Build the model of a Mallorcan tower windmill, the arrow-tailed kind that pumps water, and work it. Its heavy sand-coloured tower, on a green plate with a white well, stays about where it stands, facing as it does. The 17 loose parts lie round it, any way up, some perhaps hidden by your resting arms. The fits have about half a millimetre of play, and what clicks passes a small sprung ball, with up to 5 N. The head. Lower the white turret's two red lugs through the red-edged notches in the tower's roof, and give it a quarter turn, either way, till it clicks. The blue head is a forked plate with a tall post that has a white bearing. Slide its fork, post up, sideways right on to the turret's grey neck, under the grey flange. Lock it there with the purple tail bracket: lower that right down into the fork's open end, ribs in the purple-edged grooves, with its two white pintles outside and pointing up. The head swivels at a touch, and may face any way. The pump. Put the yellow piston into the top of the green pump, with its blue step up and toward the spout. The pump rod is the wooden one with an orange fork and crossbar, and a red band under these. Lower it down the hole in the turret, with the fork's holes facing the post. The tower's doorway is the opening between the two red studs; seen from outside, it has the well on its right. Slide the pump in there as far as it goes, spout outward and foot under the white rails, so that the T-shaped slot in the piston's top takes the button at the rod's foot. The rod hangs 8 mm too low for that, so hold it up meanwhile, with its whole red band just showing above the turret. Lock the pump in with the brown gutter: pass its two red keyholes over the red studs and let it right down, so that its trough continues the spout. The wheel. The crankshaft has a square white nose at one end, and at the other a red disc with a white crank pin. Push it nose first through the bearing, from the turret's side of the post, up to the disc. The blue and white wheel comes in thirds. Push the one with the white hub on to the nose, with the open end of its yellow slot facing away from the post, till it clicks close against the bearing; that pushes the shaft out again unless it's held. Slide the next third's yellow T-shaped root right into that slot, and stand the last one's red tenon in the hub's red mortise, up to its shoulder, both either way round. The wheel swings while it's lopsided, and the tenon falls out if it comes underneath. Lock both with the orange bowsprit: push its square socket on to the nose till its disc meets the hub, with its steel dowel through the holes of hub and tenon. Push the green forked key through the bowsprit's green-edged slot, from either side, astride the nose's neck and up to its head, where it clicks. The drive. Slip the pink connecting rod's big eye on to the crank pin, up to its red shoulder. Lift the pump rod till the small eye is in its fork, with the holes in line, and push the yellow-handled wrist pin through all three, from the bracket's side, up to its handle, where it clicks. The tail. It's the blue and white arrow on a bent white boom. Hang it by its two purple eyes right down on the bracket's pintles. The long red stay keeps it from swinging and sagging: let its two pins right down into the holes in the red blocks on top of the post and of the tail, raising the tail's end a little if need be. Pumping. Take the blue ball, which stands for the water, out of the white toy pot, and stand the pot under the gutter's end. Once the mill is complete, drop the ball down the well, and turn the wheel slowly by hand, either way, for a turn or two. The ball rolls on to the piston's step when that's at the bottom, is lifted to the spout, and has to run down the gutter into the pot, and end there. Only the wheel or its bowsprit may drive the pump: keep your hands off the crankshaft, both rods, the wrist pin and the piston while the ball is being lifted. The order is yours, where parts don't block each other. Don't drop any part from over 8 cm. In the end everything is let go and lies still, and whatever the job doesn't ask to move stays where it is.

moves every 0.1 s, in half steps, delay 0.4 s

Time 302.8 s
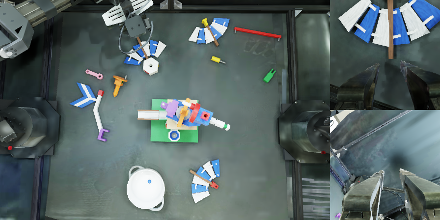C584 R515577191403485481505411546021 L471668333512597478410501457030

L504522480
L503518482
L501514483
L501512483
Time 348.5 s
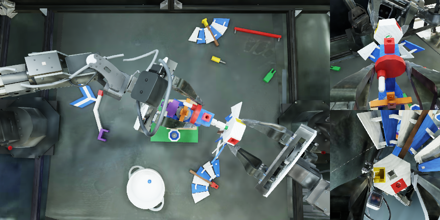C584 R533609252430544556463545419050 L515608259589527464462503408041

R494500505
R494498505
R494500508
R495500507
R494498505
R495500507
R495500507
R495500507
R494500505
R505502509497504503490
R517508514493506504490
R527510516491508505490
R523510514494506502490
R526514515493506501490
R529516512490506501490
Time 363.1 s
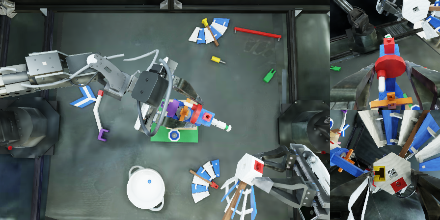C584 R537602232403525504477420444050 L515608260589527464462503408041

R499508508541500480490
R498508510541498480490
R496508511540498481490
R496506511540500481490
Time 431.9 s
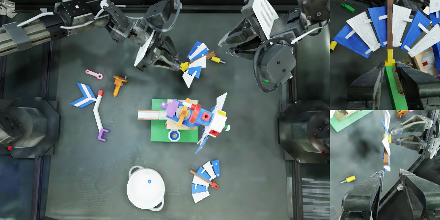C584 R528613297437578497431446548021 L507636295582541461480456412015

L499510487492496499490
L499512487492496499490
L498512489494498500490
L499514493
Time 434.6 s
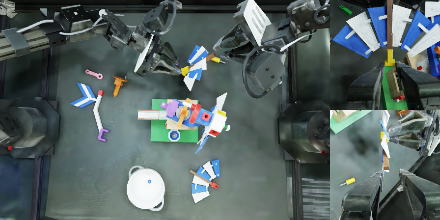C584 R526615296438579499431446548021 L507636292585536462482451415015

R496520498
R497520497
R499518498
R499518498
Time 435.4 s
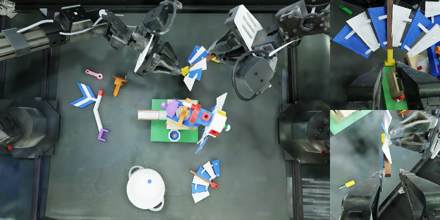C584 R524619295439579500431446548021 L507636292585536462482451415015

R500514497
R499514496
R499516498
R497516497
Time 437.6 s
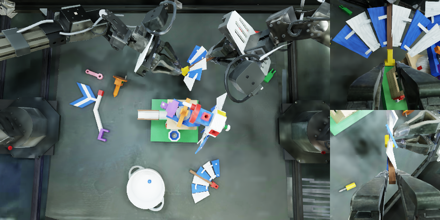C584 R522623295440580500430447548009 L507636292585536462482451415015

R500498500500500500492
R500500500500500500492
hold
hold
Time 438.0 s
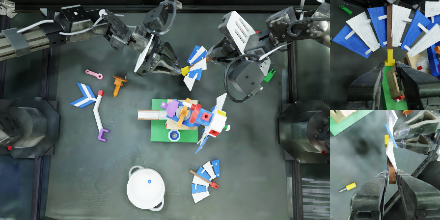C584 R522623295440580500430447548009 L507636292585536462482451415015

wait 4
L500500500500500500514
L500500500500500500514
L500500500500500500511
hold
hold
hold
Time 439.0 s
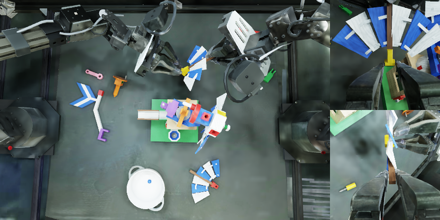C584 R522623295440580500430447548009 L507636292585536462482451415026

hold
L488494505
L478490511
L478488511
L476484515
L478482514
L476480513
L478484511
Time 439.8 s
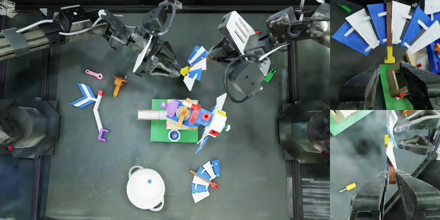C584 R522623295440580500430447548009 L505637292585536461482451415027

L481484511
L481484511
L479486510
L484486509
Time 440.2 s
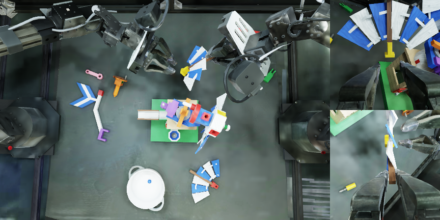C584 R522623295440580500430447548009 L502635294585536461482451415027

L490488506
L494492505
L494492505
L494492505
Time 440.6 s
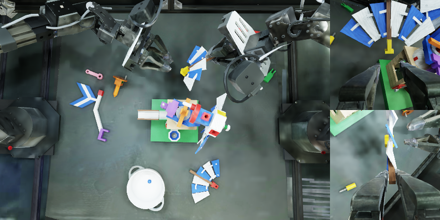C584 R522623295440580500430447548009 L500634295585536461482451415027

L494492505
L495494504
L498496501
hold
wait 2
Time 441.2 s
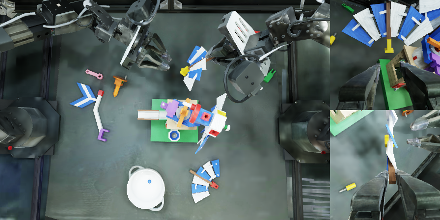C584 R522623295440580500430447548009 L499633296585536462482451415027

R503496503
R509486508496500498492
R522470516490500495492
R532450525485500495492
R545436527482500494492
R556430525479498491492
R564426521479494491492
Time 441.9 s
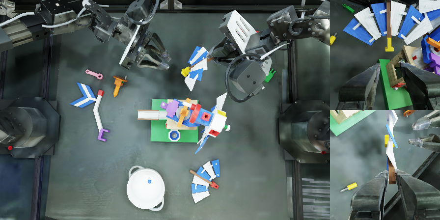C584 R524621296441581497429450549009 L499633296585536462482451415027

R567424516481492493492
R567428510482492494492
R564436503485494495492
R552450499488494495492
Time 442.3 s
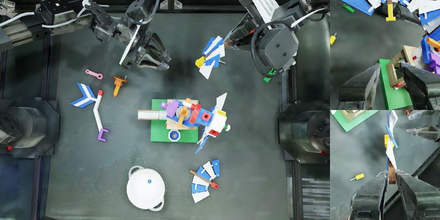C584 R533609300445583487426459554009 L499633296585536462482451415027

R533466498492494497492
R514482498
R503494500
hold
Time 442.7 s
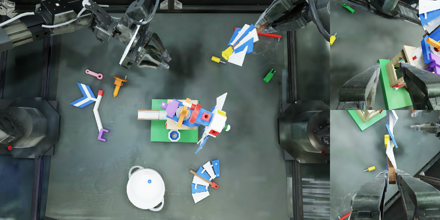C584 R545597302448583478424467555009 L499633296585536462482451415027

hold
hold
hold
hold
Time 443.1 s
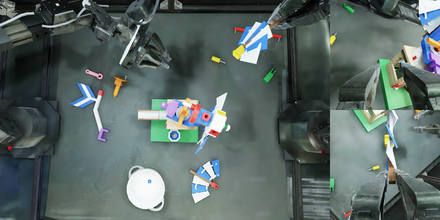C584 R547595301449583475422468555009 L499633296585536462482451415027

hold
hold
hold
hold
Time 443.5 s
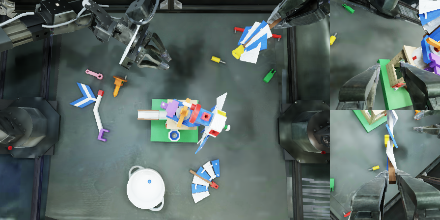C584 R547595302449582475422469554009 L499633296585536462482451415027

R487504458486492496492
R468508366458474486492
R465510286435458474492
R482508293441456472492
R498506379466472482492
R506506458486490491492
R505506490495500497492
R503506495
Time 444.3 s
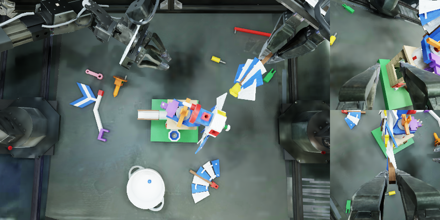C584 R542595279462577449413488547009 L499633296585536462482451415027

R503506497
R503506497
R502504499
hold
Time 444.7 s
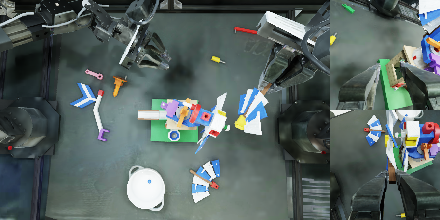C584 R542595269470573439409496540009 L499633296585536462482451415027

hold
hold
R497498500
R496498501
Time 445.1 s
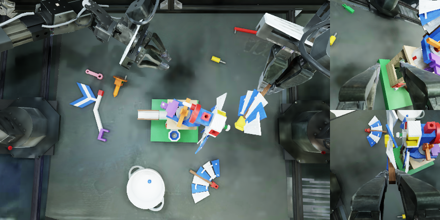C584 R542596269471573438409498541009 L499633296585536462482451415027

R491498502
R491498505
R488498505
R488496505
R487498503
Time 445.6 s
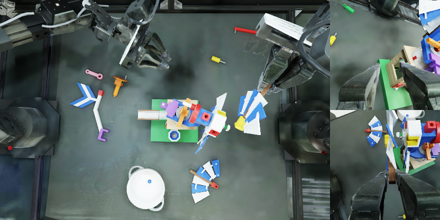C584 R542596269470573438409498541009 L499633296585536462482451415027

R487496503
R487496503
R486496502
R487496501
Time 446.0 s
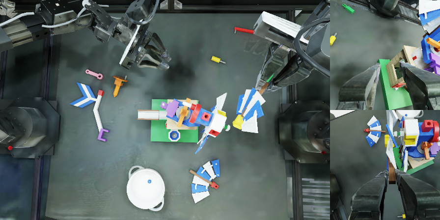C584 R541596270470573438409498542009 L499633296585536462482451415027

R490498501
R492496499
R493498498
R493496498
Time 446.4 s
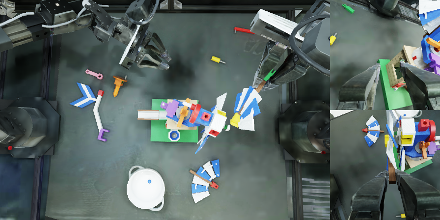C584 R540596270470573438409498542009 L499633296585536462482451415027

R494496500
R496496498
hold
hold
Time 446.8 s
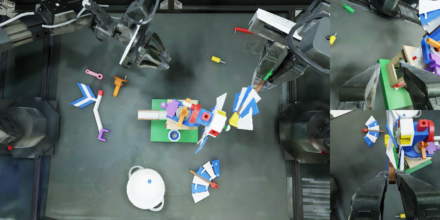C584 R539596271470573438409498542009 L499633296585536462482451415027

hold
hold
hold
R498500501
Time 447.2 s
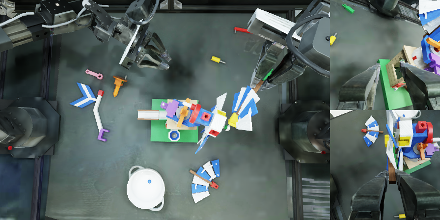C584 R539596270470573438409498541009 L499633296585536462482451415027

R496502501499498498492
R493500504
R494500502
R494500502500498500492
R494498502
R493500504498498501492
R494500502
R496502501
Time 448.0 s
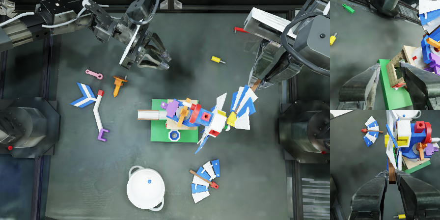C584 R538596271471573438409498540009 L499633296585536462482451415027

hold
hold
hold
R498498501
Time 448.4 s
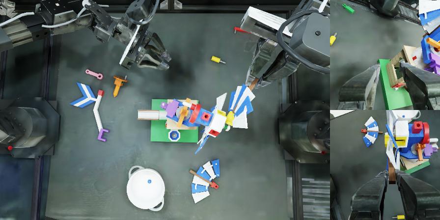C584 R537596271472572437408499540009 L499633296585536462482451415027

R496500501500496500492
hold
hold
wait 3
R498500501
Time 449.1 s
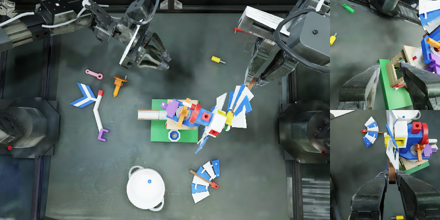C584 R536596272472572437408499539009 L499633296585536462482451415027

R494500502
R494498502
R493500504
R493500504
R493500501
R494498502
R493498501
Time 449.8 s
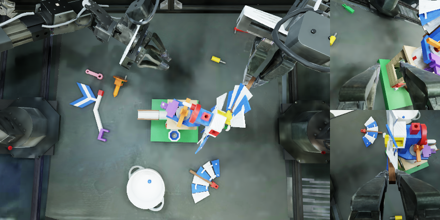C584 R535596272472572437408498538009 L499633296585536462482451415027

R494498502
R496500501
hold
hold
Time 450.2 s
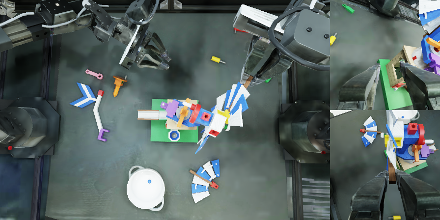C584 R534596273473572437407498538009 L499633296585536462482451415027

hold
R496500501
R494498502
R493500504
R493500504498502501492
R493500504
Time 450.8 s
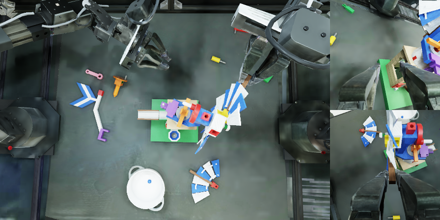C584 R533596273473572437408498538009 L499633296585536462482451415027

R493500504
R494500502
hold
hold
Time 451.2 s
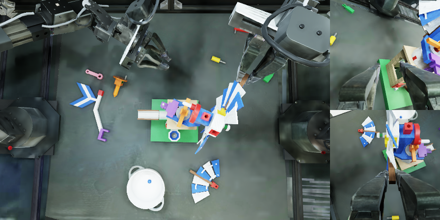C584 R532596273472572437408498538009 L499633296585536462482451415027

hold
hold
hold
hold
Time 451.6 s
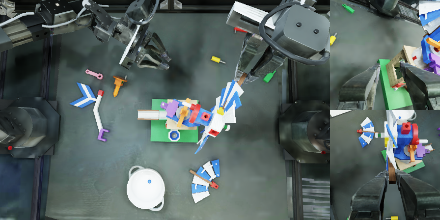C584 R532596274472572436408498539009 L499633296585536462482451415027

hold
R501508504488500505492
R504518510478500508492
R505522512478500508492
R508526512474500510492
R507528508469498511492
R507524508474500510492
R507526508474502510492
